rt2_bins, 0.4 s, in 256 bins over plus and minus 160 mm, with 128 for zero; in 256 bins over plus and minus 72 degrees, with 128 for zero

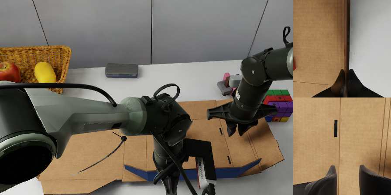R 302 -206 81, 5 -1 -100, 0 -100 1, 23. L 194 -24 67, 4 -5 -100, -100 3 -4, 2. Camera -85 41 652, 66 -3 -75, -5 -100 0

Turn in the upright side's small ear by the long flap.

0 60 132 130 128 129 128 244 114 139 128 129 127 128 255
